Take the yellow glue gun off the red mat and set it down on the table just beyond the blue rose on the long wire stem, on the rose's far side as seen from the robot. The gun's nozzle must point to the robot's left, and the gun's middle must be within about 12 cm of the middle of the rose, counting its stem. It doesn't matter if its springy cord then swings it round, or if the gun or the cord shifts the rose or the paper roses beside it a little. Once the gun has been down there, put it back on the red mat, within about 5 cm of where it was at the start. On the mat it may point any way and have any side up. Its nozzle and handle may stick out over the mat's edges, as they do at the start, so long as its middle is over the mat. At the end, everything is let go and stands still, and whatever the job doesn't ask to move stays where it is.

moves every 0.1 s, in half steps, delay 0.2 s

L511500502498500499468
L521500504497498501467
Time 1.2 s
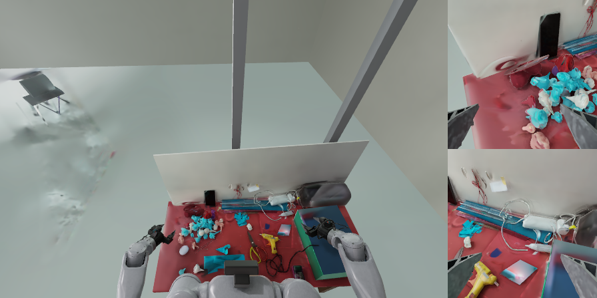C545 R608752358469561573592502538082e620713234 L411781359530559575592502461083e406737236

L550500510494498501479
L575498517493498500495
L603498520488498500500
L621498522487496501500
L635496519488498500500
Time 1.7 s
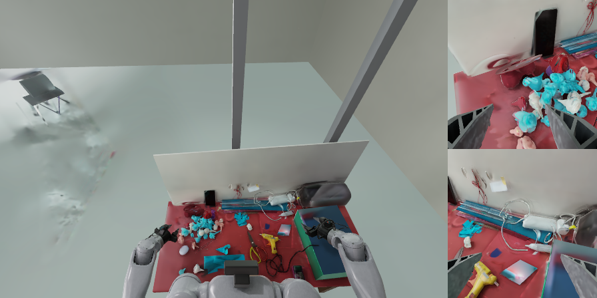C545 R608752358469561573592502538082e620713234 L423782362526566571594500465052e406740240

L639496517487498499500
L637498516487498499500e497536583
L640494518489498498500e481512601
L634504505486496503500
L646508500485496502500e522540625
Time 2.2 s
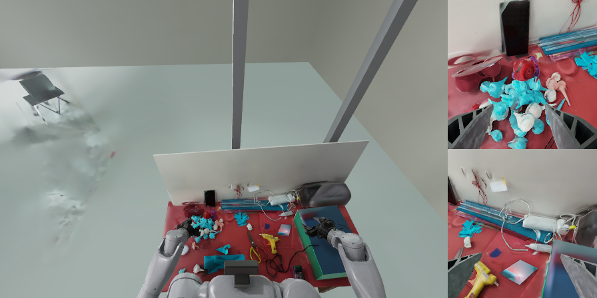C545 R608752358469561573592502538082e620713234 L454784365523574563596495471052e409752256

L657508495483498501500e558562629
L661506493483498501500e586566630
L662506491485498502500e599558624
L658506489486500500500e571512639
L644508485487500499500
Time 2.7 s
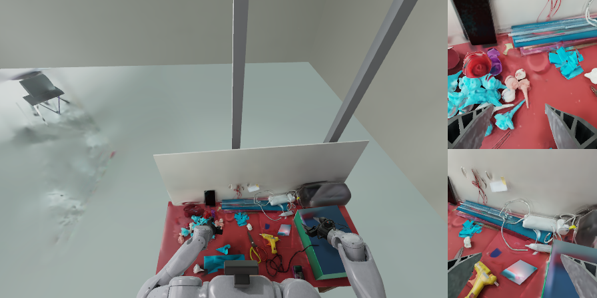C545 R608752358469561573592502538082e620713234 L486788363517584552598494479052e417757284

L622510487488496504500
L618512485490496505500e551402662
L617512487490498505500
L621516477488498504500
L621516473489496502500e616456571
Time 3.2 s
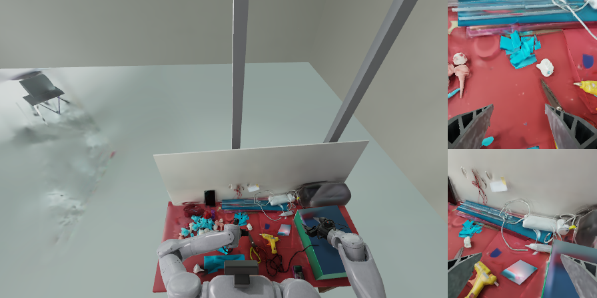C545 R608752358469561573592502538082e620713234 L520792357516590540598490485052e434747318

L621518465487498501500
L621520463487496501500
L619524454485494502500e623488511
L618524452485496502500e622484501
L599518463490496501500
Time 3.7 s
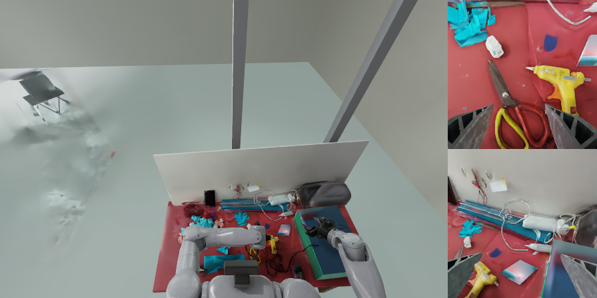C545 R608752358469561573592502538082e620713234 L550798347512595528599489492052e461741330

L583516465490496501500
L557514474492498502500
L537508483496498500500e537472505
L517504492e514472511
L503496507
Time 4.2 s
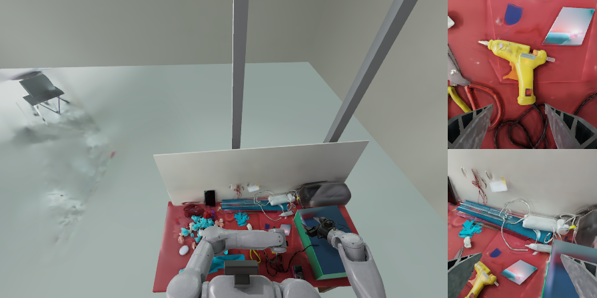C545 R608752358469561573592502538082e620713234 L568802339512597519599489496052e481739328

hold
hold
hold
L502512504
L504524505
L506554509499502502500
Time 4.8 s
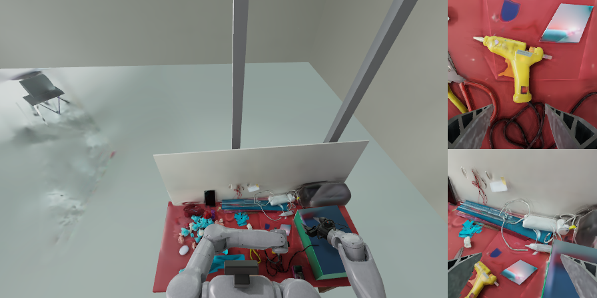C545 R608752358469561573592502538082e620713234 L569803340511597521599489496052e483737329

L510576511e518506490
L508580510e520506487
L506568513
L506552509
L504542505
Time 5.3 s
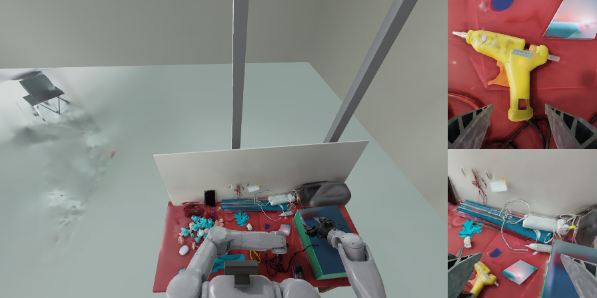C545 R608752358469561573592502538082e620713234 L571818344511597520599489495052e486739326

L503534502
L503528502
L502518501500502500460
L501510498500502500460
L499504497500502500462
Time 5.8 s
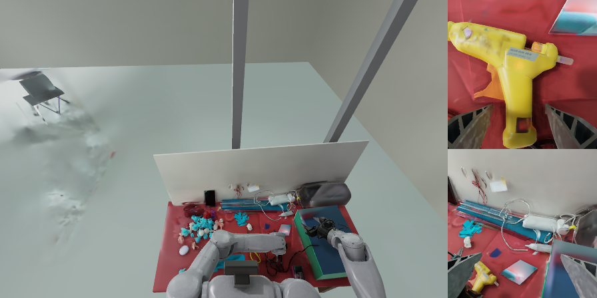C545 R608752358469561573592502538082e620713234 L572826345511597520599490495039e489741324

L499502497500500500473
L499502497498500499472
L499502497498500499472
hold
hold
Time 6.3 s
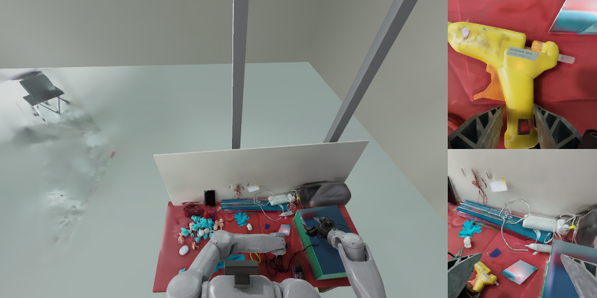C545 R608752358469561573592502538082e620713234 L572826345511597520599489494029e489741324

hold
L498492499
L498480499
L501450503
L502424508
L499396513
L493380515
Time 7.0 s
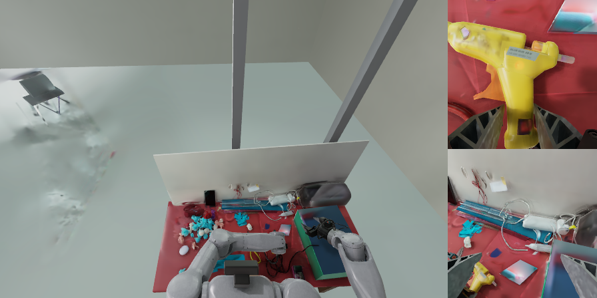C545 R608752358469561573592502538082e620713234 L571818344511598519599490494029e486738326

L477376521
L461380525
R488502497498496499463 L435408535503492499490
R477502495498490496463 L418432540504486498490e421452535
R446506487496476495476 L395468542503482499490e402460528
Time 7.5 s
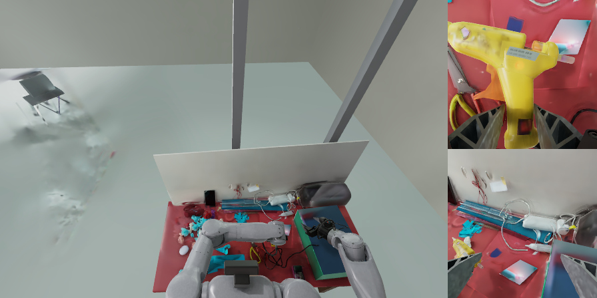C545 R608752358468561572592502539070e620713235 L563792348511598519599490496029e475729334

R424512482494466491494 L382486551504482500490
R397524475491456487500 L378508543502482501490
R381532472490448486500 L378516539502482501490
R374546470488444485500 L383526532502484501490e396482489
R377554470488444485500 L385534529500484500490e400476482
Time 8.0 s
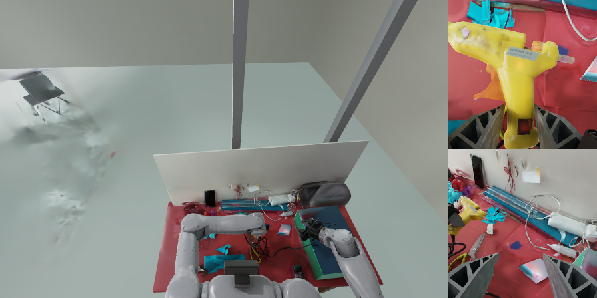C545 R588757353454569556576498565045e623710241 L534790357508597521599490512029e452724337

R379566466487444487500 L399530526502484501490
R384572467487444487500 L413526521502486501490
R402570471489450488500 L446518511502492501490
R419562475492456490500 L464512508e477478495
R447544483494472494500 L488504504e492472505
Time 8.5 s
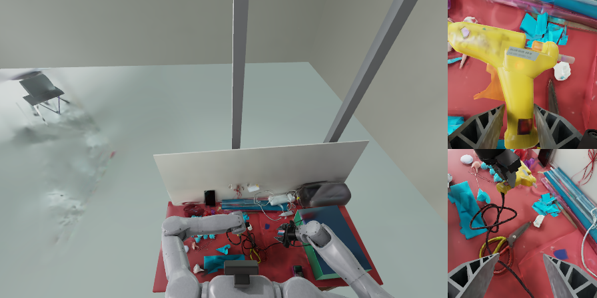C545 R560772346444579525538498593045e629706259 L512798362505597522597490523029e434722333

R465528488495482497500 L490496508
R486514496497492498500 L498494506
R494506498 L500494504
L500494504
L500494504
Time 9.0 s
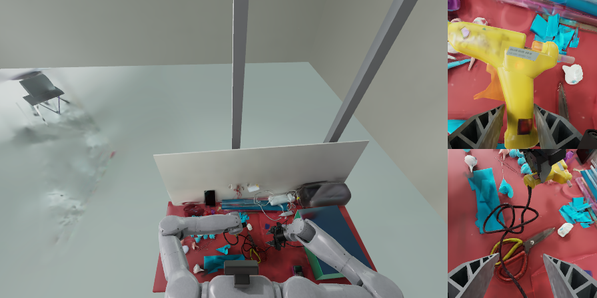C545 R553778344444582514524500597045e630706272 L510799362505597522597490523029e431720333

L501496503
hold
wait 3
L492506497499498502490
L484512495500498504490
L465530488499496509490
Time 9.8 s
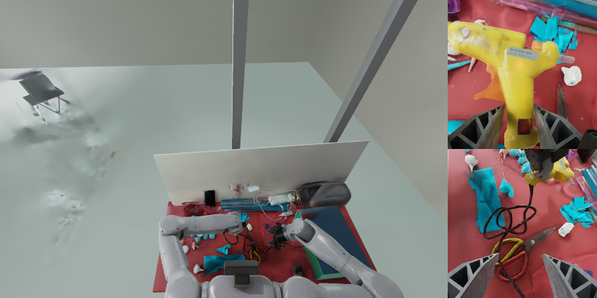C545 R553779344444582514524500597045e630706272 L510799363505597523597490524029e431719332

L450544482499494513490
L443560478498492515490e497498498
L447564479498494515490e502500501
L459564486498498511490
L477564492
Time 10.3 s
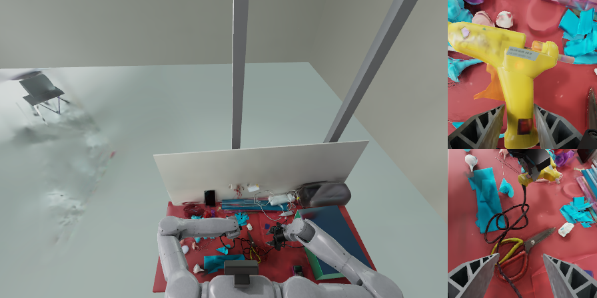C545 R553779344444582514524500597045e630706272 L499809359493597522596500529029e430721332

L486558491
L491546492
L498536496
L498532496
L499526497
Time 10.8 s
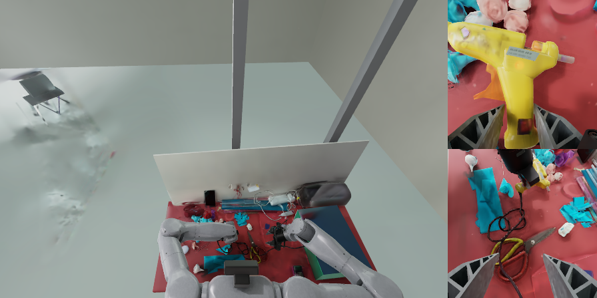C545 R553779344444582514524500597045e630706272 L496821358492597522596501529029e430724331

L499522497
L498514499
L498508499
L500504500502500501522
L499504497500500500522
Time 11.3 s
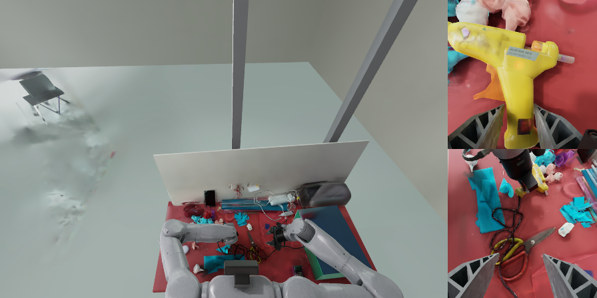C545 R553779344444582514524500597045e630706272 L496825358492597521596502529029e431726331

L500504496500500500519
L499504497
L499504497
hold
hold
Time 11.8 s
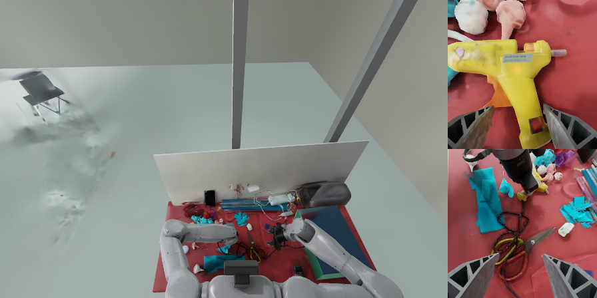C545 R553779344444582514524500597045e630706272 L496825358492597522596501529049e432727331

hold
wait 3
R496512500502504501488
R489524498502508501488
R475550491500516504493
R465572492501524506500
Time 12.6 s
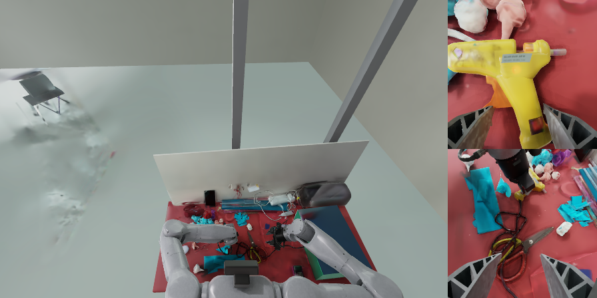C545 R552781344445582517527499596034e630707273 L496825358492597522596501529049e432727331

R454598483498528506500
R446608480500532507500
R445612479498532506500
R443610478497530508500
R450592485498520506500
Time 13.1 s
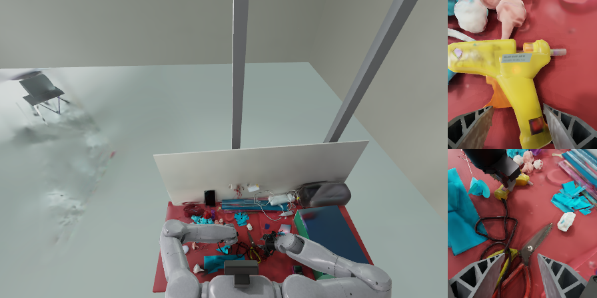C545 R543803345448578536555498584034e628711283 L496825358492597522596501529049e432727331

R457574489498512503500
R462556504
R464550508
R471536512
R477526514
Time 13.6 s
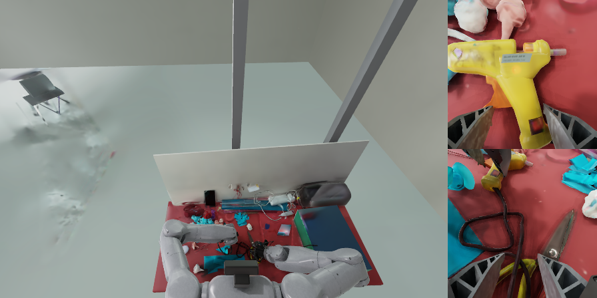C545 R533822345451577541564500577034e622720298 L496825358492597522596501529049e432727331

R486512510500500500466
R494502506500500500466
R498498503502500501480
R498498503
R498498503
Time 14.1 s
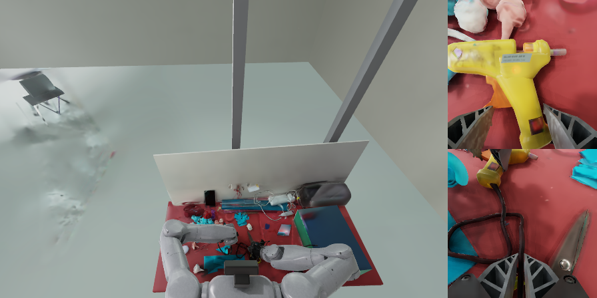C545 R531825346451577541564500577005e619724303 L496825358492597522596501529049e432727331

R498496503
R500496504
R499498502
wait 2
R491492499 L500500500498494499460
R482486495 L500500500499488497460
R464488489 L499500502500486496464
R451494488 L497500501500486496469
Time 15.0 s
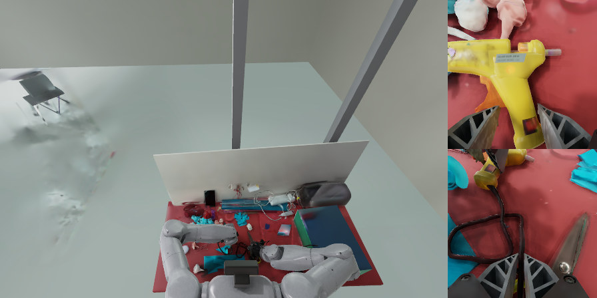C545 R529824346451577542564499577005e618725303 L496825358492597522594501533033e431727330

R450498485 L497500501499490497469
R457500485 L498500499499496497469
R474500488
R485498493
R493498496 L500500500500500500519
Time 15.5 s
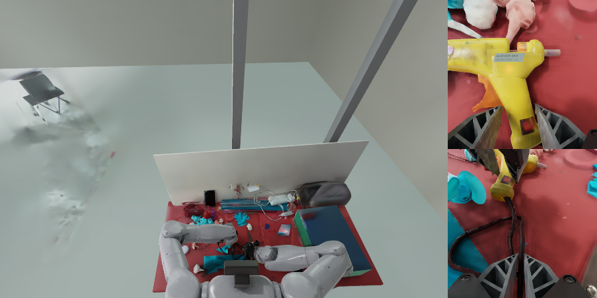C545 R521823345451577542565499576005e615727307 L496825358493597522592498539032e431728330

R495498497 L500500500500500500519
R495498497 L500500500500500500516
R496500495
R497500498
hold
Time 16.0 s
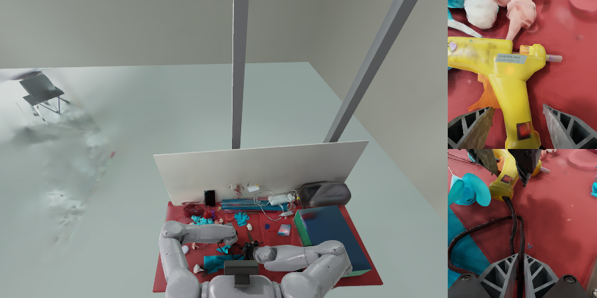C545 R520823345451576542564499577005e615728307 L496825358493597522592498539048e430728330

hold
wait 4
L503500495500488500500
L505502489500476500500
L506502490500486500500
L503502495
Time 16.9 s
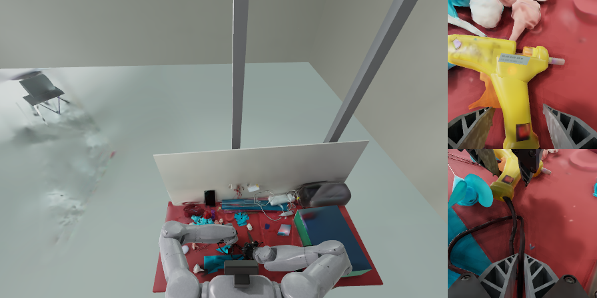C545 R520823344451576542564500577005e615728307 L496825357491597521588498547048e431728330

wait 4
L498502499
hold
L498502499500500500460
L498502499500500500460
L498502499500500500465
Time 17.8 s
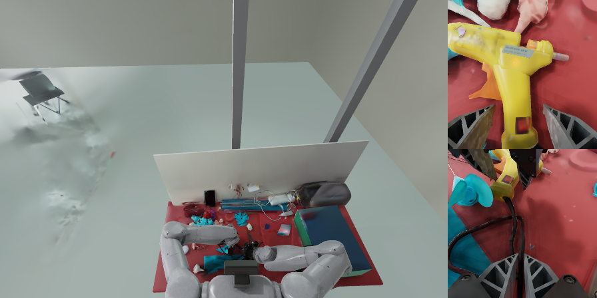C545 R520823344451576542564500577005e615728307 L496826356490597521588498548036e432729330

L500500500500500500472
L500500500500500500472
L500500500500500500472
R512500507 L505500508
R525500516 L512500515
R537486521 L514486516
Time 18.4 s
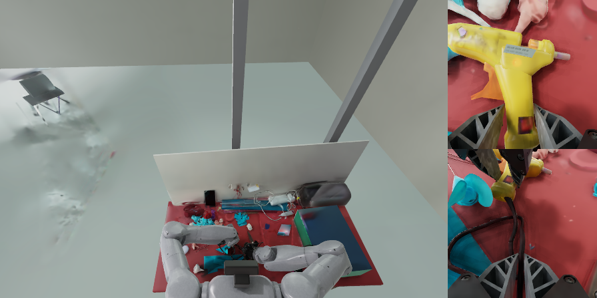C545 R520823344450577541564500577004e616727306 L496826357490597521588498548029e432729330

R537470521 L513470513499500497490
R532440513 L511438512502502494490
R531416510 L510414511504504490490
R527408513 L510406511505504489490
R526412514 L508410510505502492490
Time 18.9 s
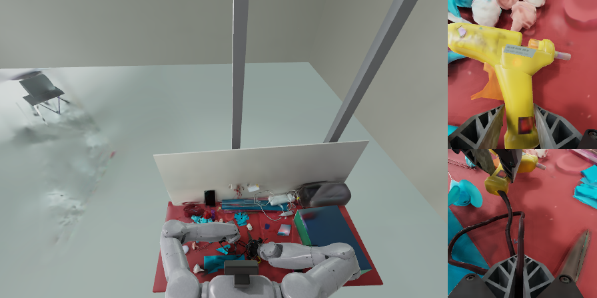C545 R527813347450577540563501578000e620720301 L499816358494598521588495547029e430726330

R519434512 L505434508504502493490
R511456509 L505456508
R505480503 L501480506
R502492504 L501490506e501486503
R503498502 L501496503e501488503
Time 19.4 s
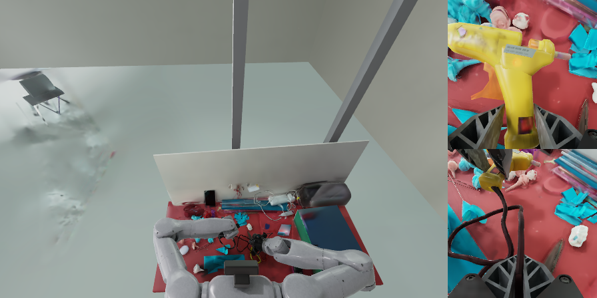C545 R531800348450577541564500577000e625713293 L500803359499597523588490546029e426719330

L501494503
L503496502
L502496501
hold
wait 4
R500500500500500500540
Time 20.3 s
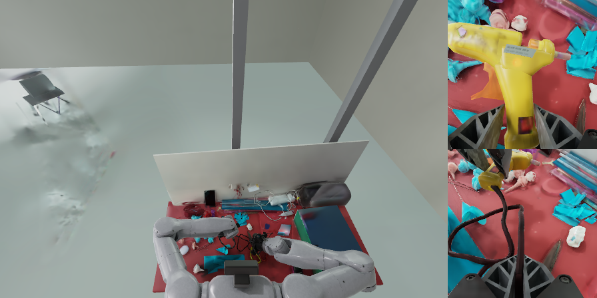C545 R531799348451576541564500577000e626713292 L500802360499597523589490545029e426718330

R500500500500500500540
R500500500500500500531
R500500500500500500511
hold
hold
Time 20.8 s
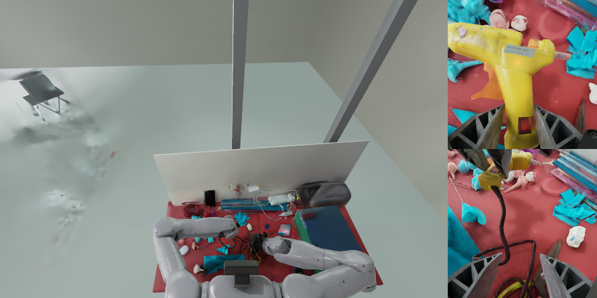C545 R531799348451576541564500577040e626713292 L500802360499597523589490545029e426718330

hold
hold
hold
hold
R505490496
